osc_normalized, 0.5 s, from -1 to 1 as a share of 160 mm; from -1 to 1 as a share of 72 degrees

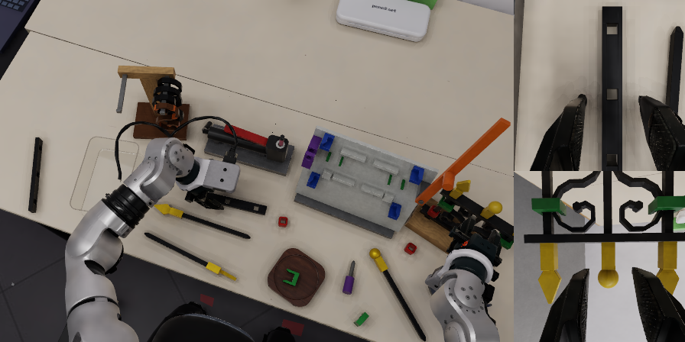R 368 -310 174, 83 -26 -50, 30 95 0, 33. L 325 121 33, 4 -51 -86, -100 -9 0, 41. Camera 75 -34 922, 34 12 -93, 32 -95 0

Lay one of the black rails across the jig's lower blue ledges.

[0.000, 0.000, 0.000, 0.000, 0.000, 0.000, 0.16, 0.007, -0.025, -0.073, 0.003, -0.001, 0.000, 0.02]
